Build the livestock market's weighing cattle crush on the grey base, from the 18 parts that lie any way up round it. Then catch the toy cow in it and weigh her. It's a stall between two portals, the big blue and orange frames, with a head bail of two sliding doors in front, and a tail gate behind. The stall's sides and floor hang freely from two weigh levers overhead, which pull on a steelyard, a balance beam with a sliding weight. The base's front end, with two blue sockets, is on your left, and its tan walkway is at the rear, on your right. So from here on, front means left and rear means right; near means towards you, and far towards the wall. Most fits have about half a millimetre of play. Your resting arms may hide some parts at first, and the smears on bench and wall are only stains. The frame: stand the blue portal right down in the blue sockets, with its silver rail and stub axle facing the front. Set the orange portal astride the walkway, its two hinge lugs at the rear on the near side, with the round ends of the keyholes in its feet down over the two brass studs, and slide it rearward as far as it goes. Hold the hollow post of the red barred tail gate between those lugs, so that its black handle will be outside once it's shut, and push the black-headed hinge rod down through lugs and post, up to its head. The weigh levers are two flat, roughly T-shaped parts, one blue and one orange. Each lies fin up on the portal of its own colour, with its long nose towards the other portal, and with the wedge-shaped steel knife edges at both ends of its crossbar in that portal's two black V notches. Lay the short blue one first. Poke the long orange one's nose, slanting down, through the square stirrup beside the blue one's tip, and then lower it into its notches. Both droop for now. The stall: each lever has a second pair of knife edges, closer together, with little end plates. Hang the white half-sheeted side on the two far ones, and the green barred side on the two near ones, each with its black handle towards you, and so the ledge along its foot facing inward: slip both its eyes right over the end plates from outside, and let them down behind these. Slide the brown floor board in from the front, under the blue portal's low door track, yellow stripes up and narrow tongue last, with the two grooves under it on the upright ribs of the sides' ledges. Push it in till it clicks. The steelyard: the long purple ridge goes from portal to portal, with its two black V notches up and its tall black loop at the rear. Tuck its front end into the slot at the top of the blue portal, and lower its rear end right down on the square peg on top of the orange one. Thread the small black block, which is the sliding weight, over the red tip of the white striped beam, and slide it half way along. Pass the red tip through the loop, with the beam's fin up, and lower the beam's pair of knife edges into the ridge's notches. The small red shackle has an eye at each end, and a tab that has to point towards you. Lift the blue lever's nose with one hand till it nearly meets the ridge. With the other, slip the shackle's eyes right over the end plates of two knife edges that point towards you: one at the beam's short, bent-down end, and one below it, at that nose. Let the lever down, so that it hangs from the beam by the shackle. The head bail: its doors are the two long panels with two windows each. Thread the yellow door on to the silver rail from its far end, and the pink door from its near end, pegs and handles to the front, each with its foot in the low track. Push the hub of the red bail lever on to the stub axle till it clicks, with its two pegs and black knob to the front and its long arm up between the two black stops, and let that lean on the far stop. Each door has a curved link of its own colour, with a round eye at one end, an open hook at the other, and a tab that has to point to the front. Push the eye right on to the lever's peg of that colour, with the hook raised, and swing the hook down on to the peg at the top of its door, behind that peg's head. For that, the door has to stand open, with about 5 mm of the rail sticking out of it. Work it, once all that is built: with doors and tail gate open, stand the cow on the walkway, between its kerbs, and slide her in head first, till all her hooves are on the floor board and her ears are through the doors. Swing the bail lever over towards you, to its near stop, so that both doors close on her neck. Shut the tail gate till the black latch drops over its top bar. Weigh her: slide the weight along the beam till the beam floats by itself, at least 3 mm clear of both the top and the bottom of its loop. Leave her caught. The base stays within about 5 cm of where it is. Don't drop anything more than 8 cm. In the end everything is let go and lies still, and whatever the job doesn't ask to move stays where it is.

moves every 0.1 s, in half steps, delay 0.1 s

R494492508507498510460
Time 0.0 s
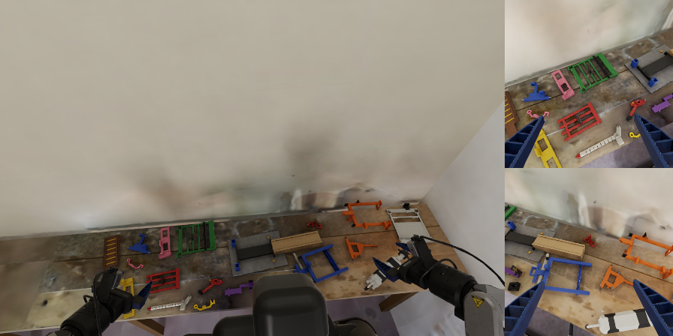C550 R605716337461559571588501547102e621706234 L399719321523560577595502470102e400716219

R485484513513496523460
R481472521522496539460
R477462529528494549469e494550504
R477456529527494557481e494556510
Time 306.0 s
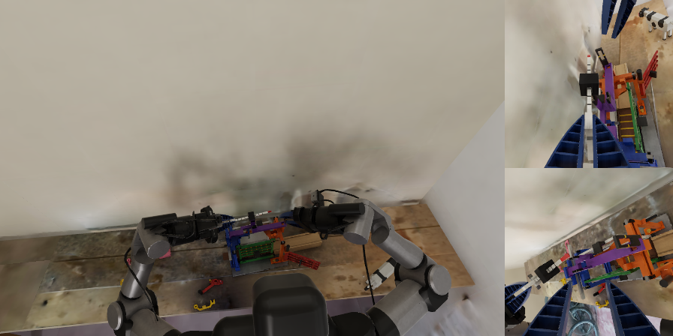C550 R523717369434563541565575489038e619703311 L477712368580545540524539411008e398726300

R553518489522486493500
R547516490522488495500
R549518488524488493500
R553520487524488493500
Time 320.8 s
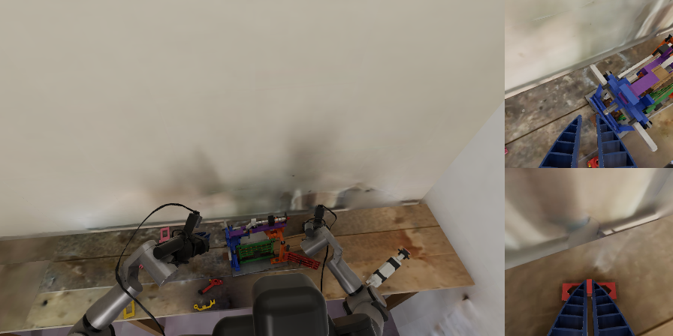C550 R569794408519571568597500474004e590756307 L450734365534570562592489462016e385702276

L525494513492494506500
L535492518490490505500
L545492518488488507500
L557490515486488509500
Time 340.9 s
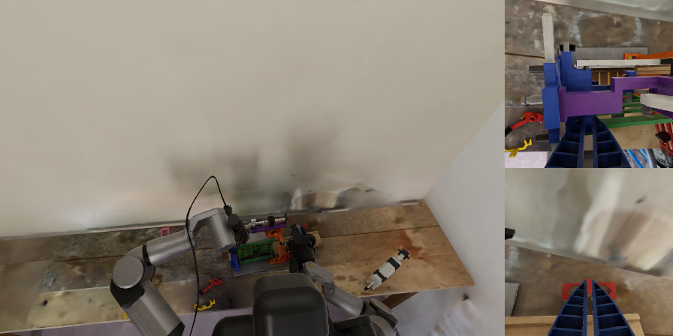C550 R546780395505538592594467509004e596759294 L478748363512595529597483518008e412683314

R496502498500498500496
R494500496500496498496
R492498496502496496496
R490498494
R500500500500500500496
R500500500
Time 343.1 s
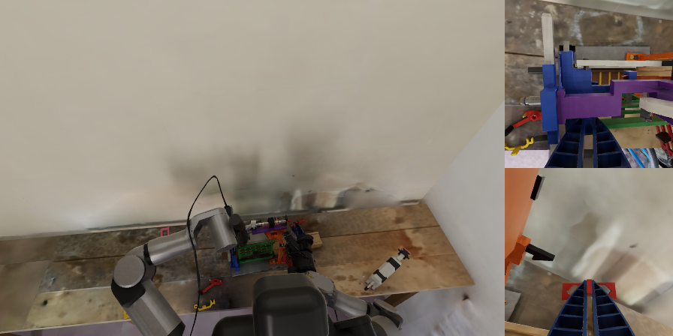C550 R541769393496519598583446514004e600757293 L478747363510595528597484518008e413683314

R500500500500500500496 L500500500
R500500500500500500496
R500492500
R498496498
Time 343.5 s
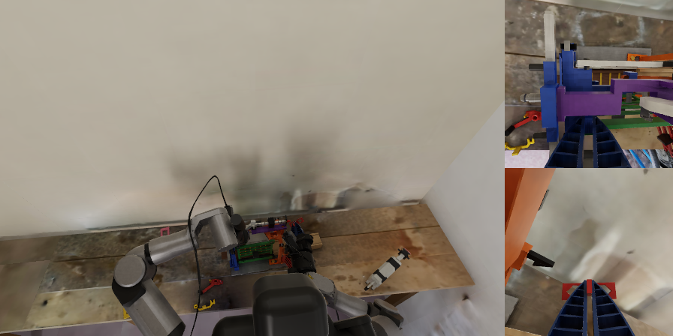C550 R540767393495517598582444514004e601757293 L478747363509595529597485518008e414683315

R498498500
L502500496
hold
R498496500500500500514 L502500498498502500514
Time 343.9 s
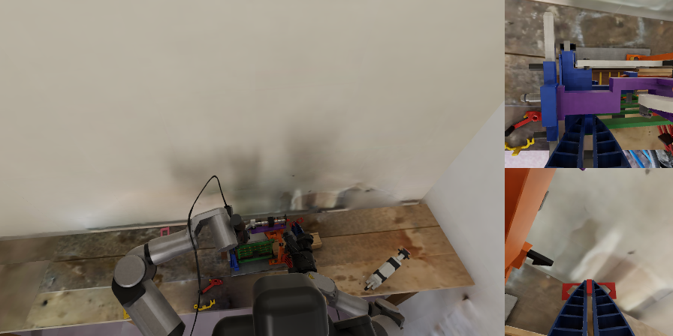C550 R540767393494517598581444515004e601756293 L478747363509595529597485518008e414683315

R498496500500500500508 L502500498498502500508
hold
hold
hold
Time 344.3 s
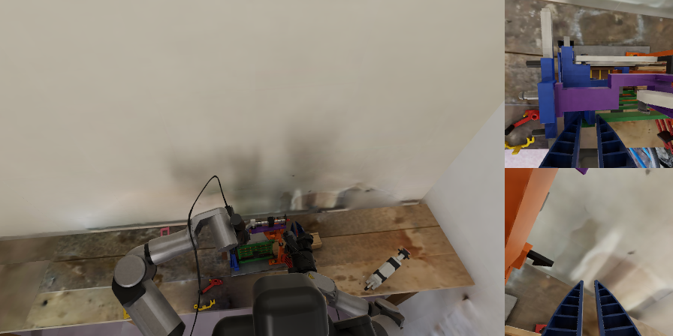C550 R540767393494518598581443515013e601756293 L478747362510596528597485518016e414683315

hold
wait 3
R501498486 L498488496
R501496474 L496474492
R502496458 L497458490
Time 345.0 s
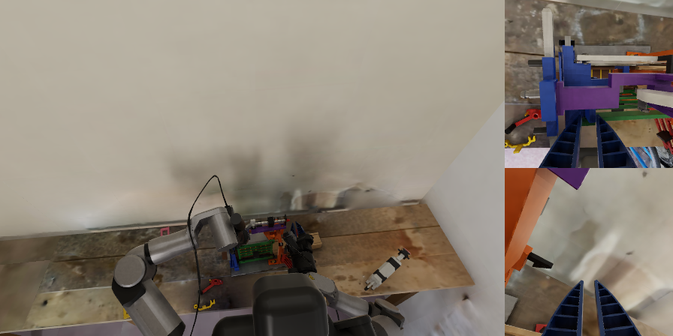C550 R540766392494517598581444514012e601756292 L478746362509596527597485517016e414682314

R501496448 L497450488
R498500466 L498468494
R495504488 L498488500
R496504496
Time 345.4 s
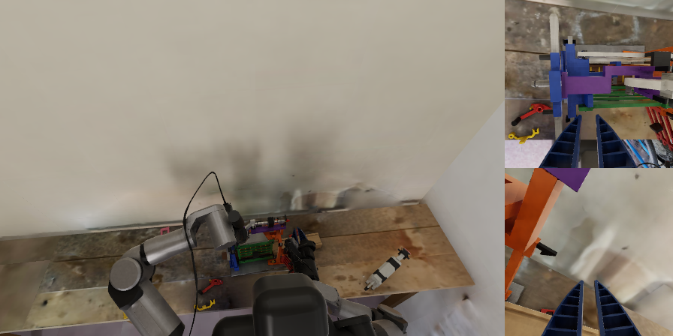C550 R541765385495517598581443514012e603757289 L477739360510596528597485517016e413679313

R496504496
R496502498
R496502498
R496504498
R496502498
R508498502
R518496507
R530492509
R536494510
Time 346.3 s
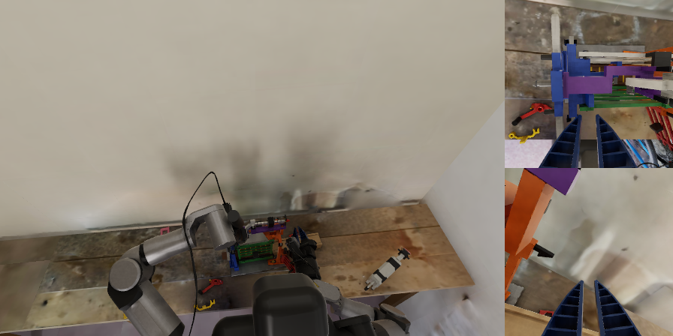C550 R542764386493517598582444515012e605755289 L477739360510596528597485518016e413679313

R535492512
R537492512
R535492512
R535494512
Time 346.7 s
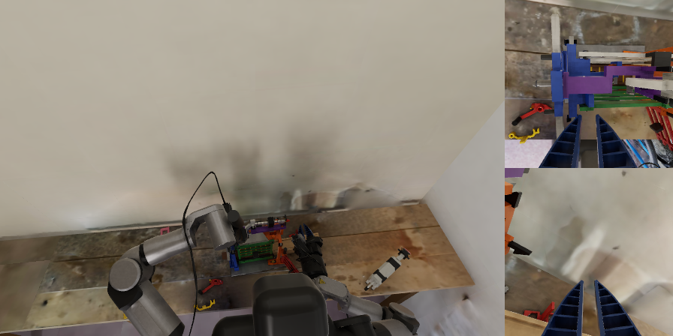C550 R548762388493517598582444515012e610751288 L477739360510596528597485518016e413679313

R524498507
R512502503
R506504500
R506504500
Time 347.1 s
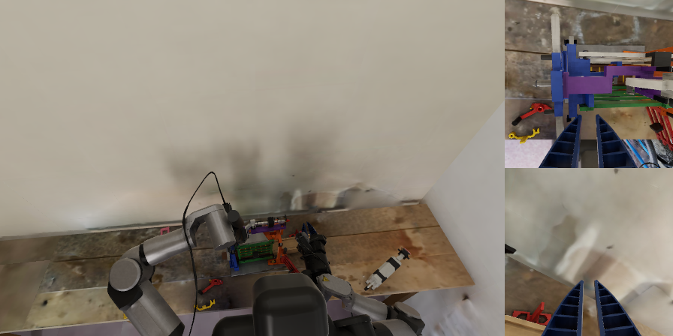C550 R552761389494517598581444515012e613748288 L477739360510596528597485518016e413679312

R506504500
R504504500
R504502500
R504502500
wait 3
L501492482500500500490
L502482464500502500490
L520504465506526494500
L537532472512546491500
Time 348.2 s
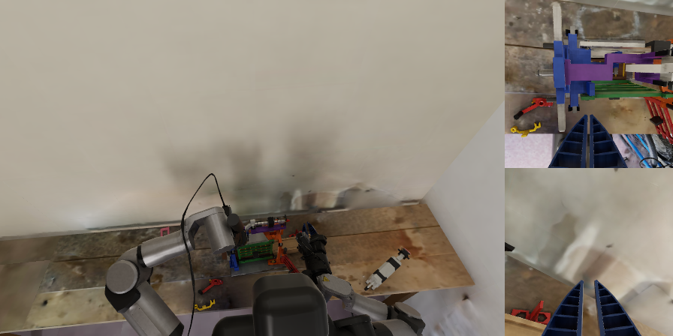C550 R552761389494517598581444515012e613748288 L478737356512595528598484513002e412679311

L554558455515550487500
L573566438515552481500
L584574454517548479500
L591576483519542477500
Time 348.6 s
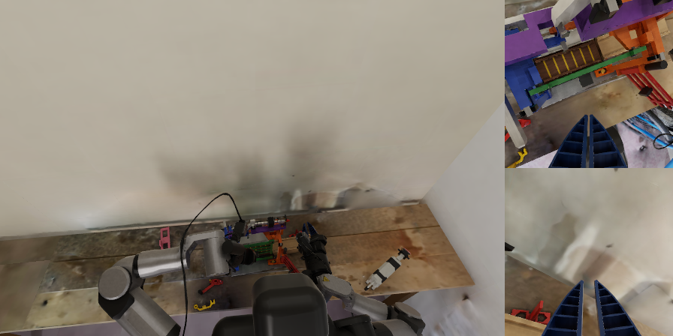C550 R552761389494517598581444515012e613748288 L491748348534589532593474475002e406686309

L586586496519536477500
L578592504519528477500e505600526
L560592495517522479500e501606514
L547588488515516481500
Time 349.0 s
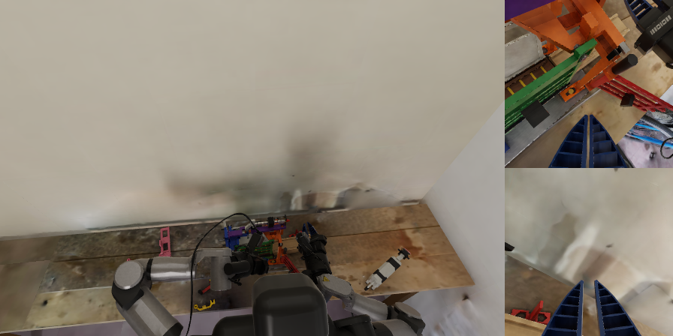C550 R552761389494517598581444515012e613748288 L509764349556575536579467448002e406702313

L535578484517512483500
L529570479517508483500
L521560479521504485500
L517554481523502485500
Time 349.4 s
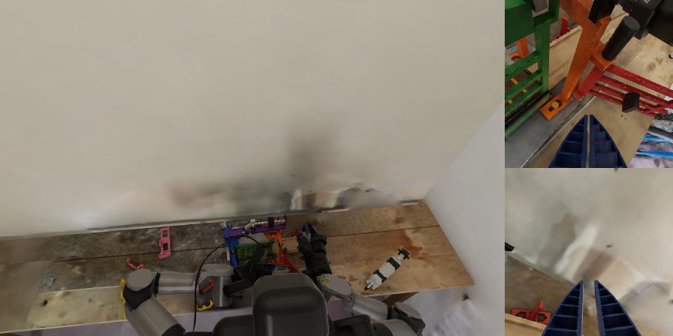C550 R552761389494517598581444515012e613748288 L516778348567561542569467436002e405722309

L515544485525498485500
L513540489527494487500
L508536502530488492500
L499538514534484498500
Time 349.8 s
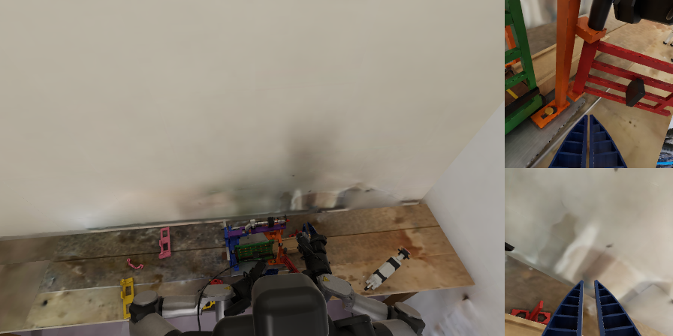C550 R552761389494517598581444515012e613748288 L519785347571543556568477430002e405743297

L486534533534478506500
L478528547531476512500
L481522553520482509500
L487522553510490504500
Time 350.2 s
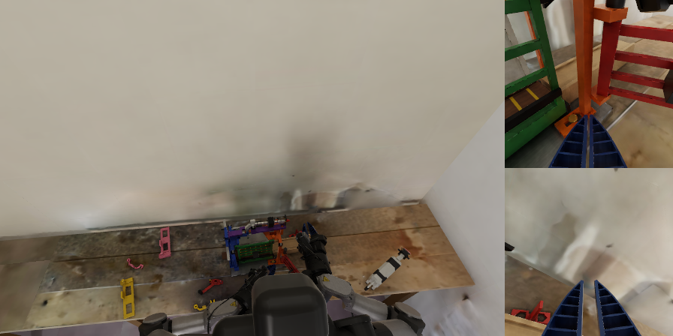C550 R552761389494517598581444515012e613748288 L516791355560531574578497438002e411757285

L494510534
L499500510
L504498500
L504498500
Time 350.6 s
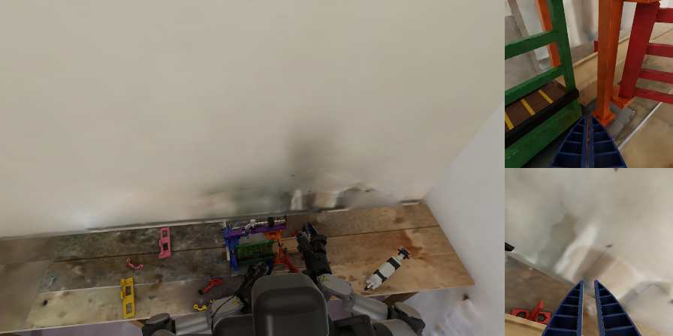C550 R552761389494517598581444515012e613748288 L514793360557529577580501440002e414759285

L504498500
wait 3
L504498500
L506498500
L506500500498500500500
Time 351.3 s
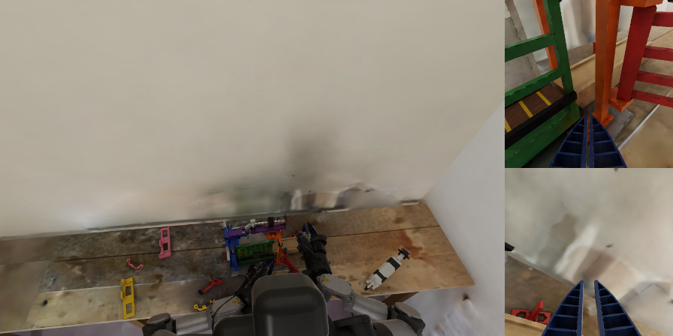C550 R552761389494517598581444515012e613748288 L515793360557529577580500440002e414759285

L506500498
L506500498
L508500498
L508500498
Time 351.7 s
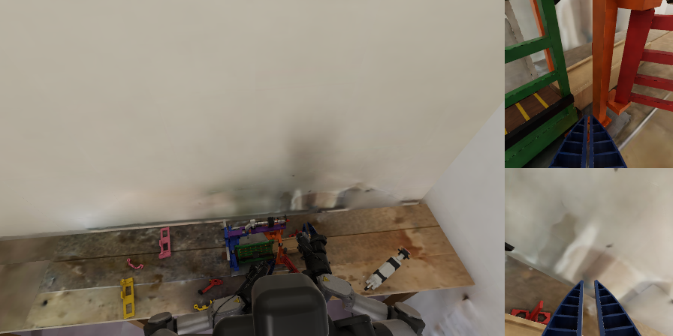C550 R552761389494517598581444515012e613748288 L516793360557529577580500440002e415759286

L506500500
L506502500
L504502500
L506502500
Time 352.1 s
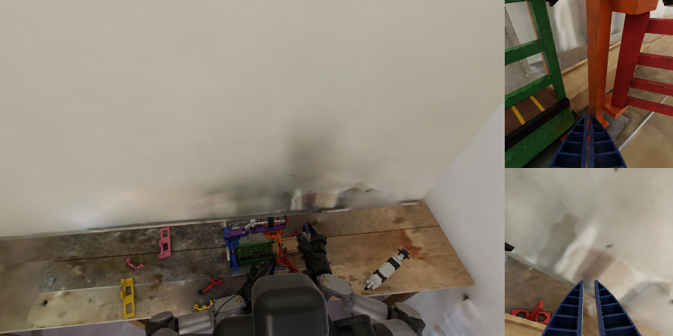C550 R552761389494517598581444515012e613748288 L517793361557529577580500440002e416760286

L506502500
L508502500
L508502500
L506500498
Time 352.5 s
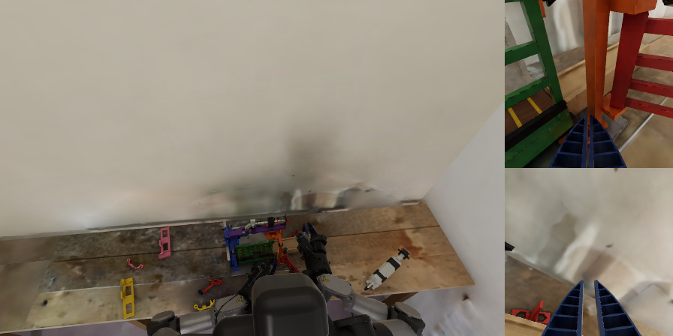C550 R552761389494517598581444515012e613748288 L518793361557529577580500440002e417760287

L506500498
L508502498
L510502501
L510500501
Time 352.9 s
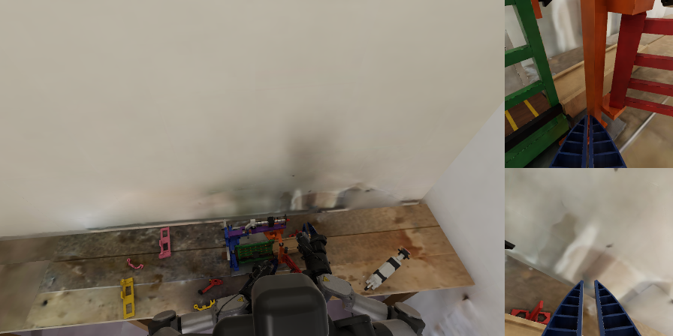C550 R552761389494517598581444515012e613748288 L519793361557529577580500440002e418761287

L506500498
L504500498
hold
hold
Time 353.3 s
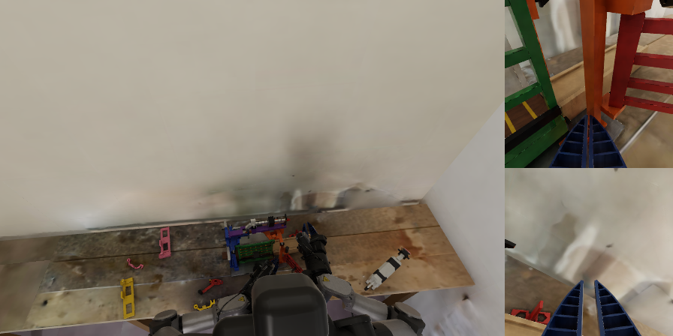C550 R552761389494517598581444515012e613748288 L520793361557529577580500440002e418761288

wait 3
R500502502498498502517 L487496483
R498506504496498504517 L472492469
R498506506496498504510 L453474446
R498510508494498506500 L443454429
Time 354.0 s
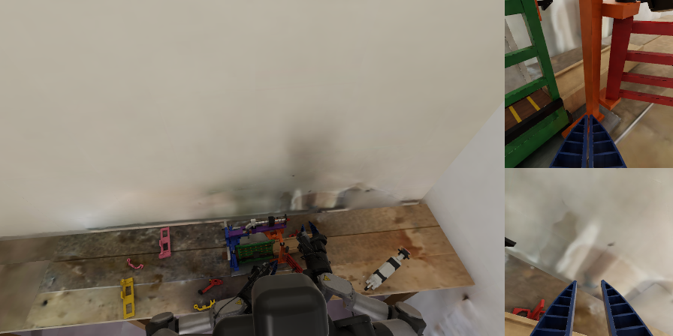C550 R552762390493519598582445517028e613747288 L517790357558529576580500440002e414759284

R498510508492498506500 L439442433497508486500
R498510508490498507500 L435442445497516472500
R498512508488498509500 L421456470499512478500
R498514506488498509500 L417472484499508486500
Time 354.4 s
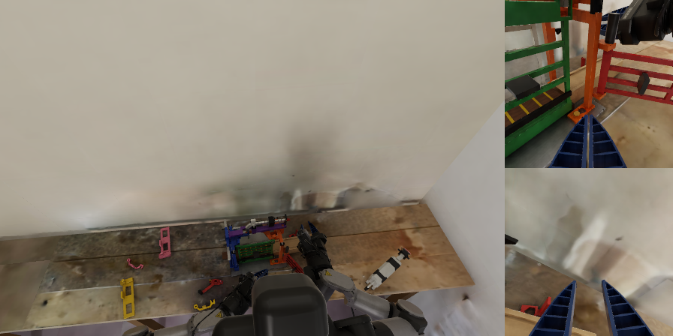C550 R552765391491526596584451522029e614745290 L505778344567521571574488434002e399749272

R496514504486498509500 L430478490501506490500
R496516502483498511500 L442488489500502496500
R498514500485498511500 L452490492498500498500
R498514498485498511500 L458486494500502498500
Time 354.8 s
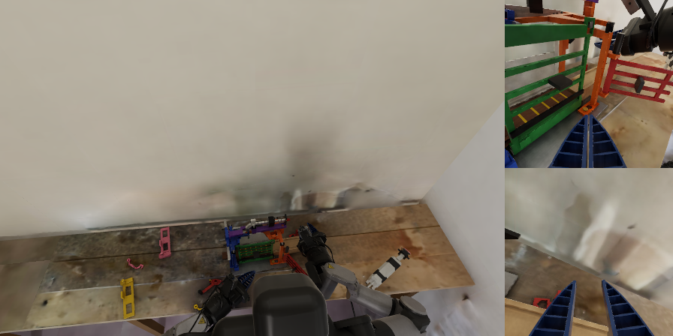C550 R551769391487536592587460528029e616743292 L493773342572516568570482431002e394741256

R498516494483498511500 L456478496500502496500
R496516492483498511500 L440476501
R497516490484500509500 L426456500500498494500
R497516488482500509500 L422444494500502494500e515482449
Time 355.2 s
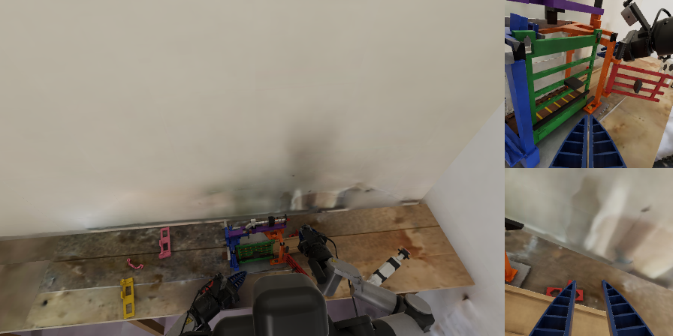C550 R550774389483547587590471533029e618739293 L484768340574514566567480429002e402745237

R495516490481500511500 L412430494500500494500
R496516494483500511500 L412422490500502496500
R496520498483502511500 L417414488502502498500
R496520502484502509500 L421410486500502500500
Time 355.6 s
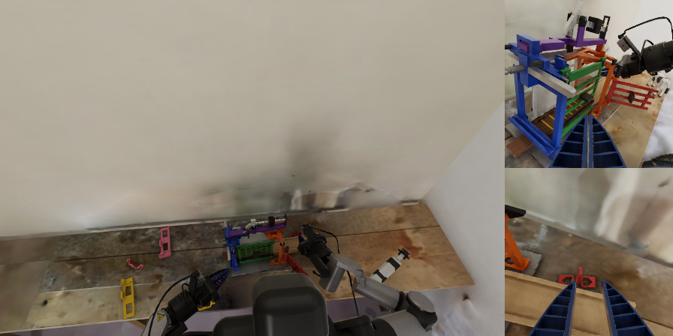C550 R549778386479557579592483536029e619736295 L468752338577510564564476427002e402739229

R494518504484500509500 L426406496
R496516506486500507500 L427404508502500506500
R498512508488502505500 L407438523503496514500
R496510508488502507500 L384474534501494520500e469458526
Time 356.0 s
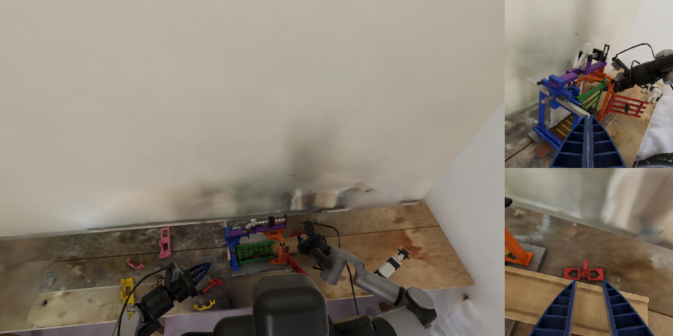C550 R549783387477565572593492537029e618735298 L452734338577511563563477426002e398730228

R494508506490502505500 L384500538500488530500e471454523
R496506506492502504500 L394514539502484540500
R494506504494500504500 L431514523500486536500
R496504504494500504500 L464506508500490530500
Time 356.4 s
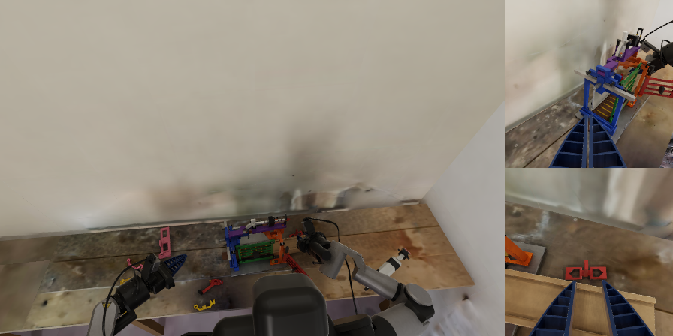C550 R548785388476569568593498536029e617734300 L431734345567526569573493432002e393722232

R496502502 L488502501499496516500
R498498502
R496498500
R496498500
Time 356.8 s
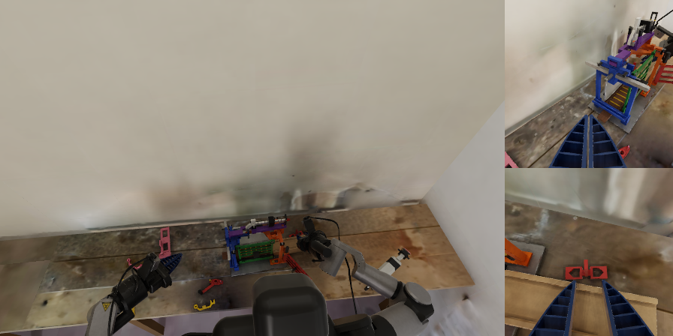C550 R548785388475571566593500536029e617734302 L428734346562533571576500435002e393718231

R496498500
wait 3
R493512512
R487526525
R487534529
R487534527
R491526522
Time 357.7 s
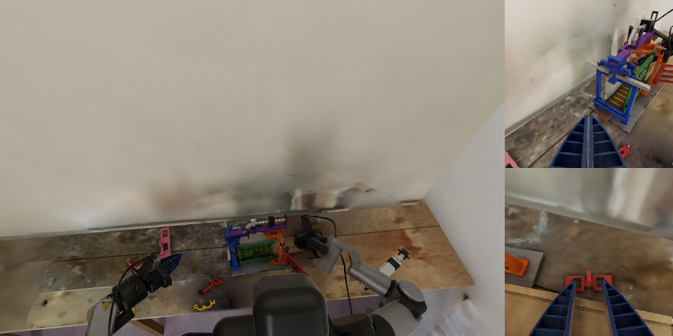C550 R545790393474570566593500536029e614737304 L428734346562533571576500435002e393718231

R495518514
R500510508
R500504502
hold
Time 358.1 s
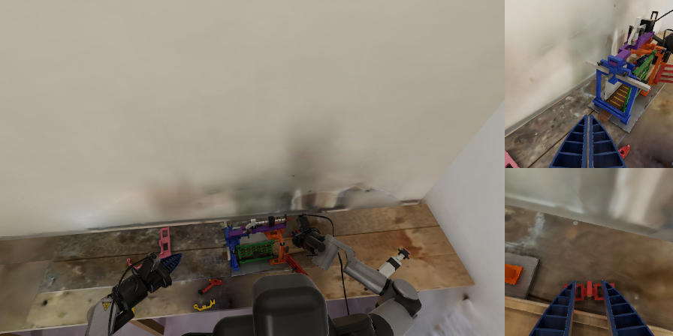C550 R544793395474570566593500536029e611739305 L428734346562533571576500435002e393718231

hold
R500502498500500500471
R500502498500500500471
R500502500500500500485
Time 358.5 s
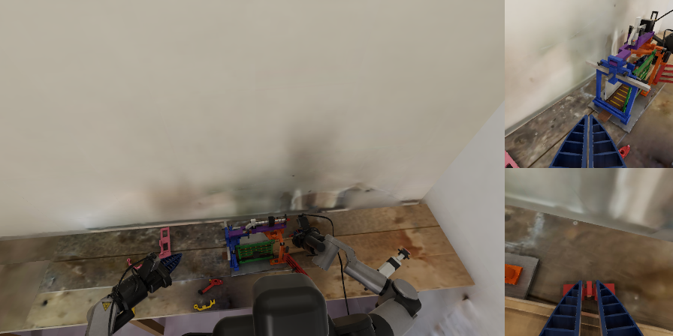C550 R544793395474570566593500536010e611739305 L428734346562533571576500435002e393718231

hold
hold
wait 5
R498492502506498498496 L500496502506494490518
R498482504512496497496 L502490504513488481518
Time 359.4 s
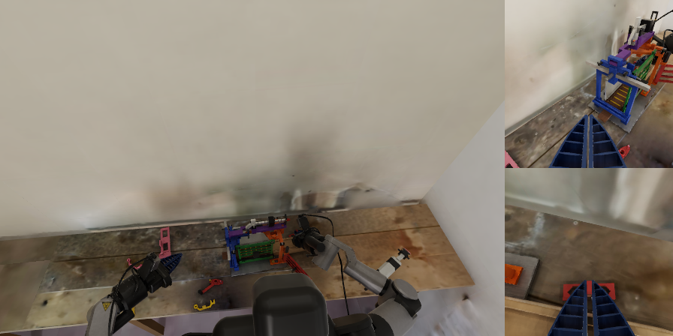C550 R545793396475570567593499536004e611739305 L427734346562532572576500435006e394720230

R492476500516494497496 L508484506522482465510
R492474500518492495496 L509478510526478455500
R492468498520488495496 L513476513525474449500
R492464496524486493496 L515476515525472445500
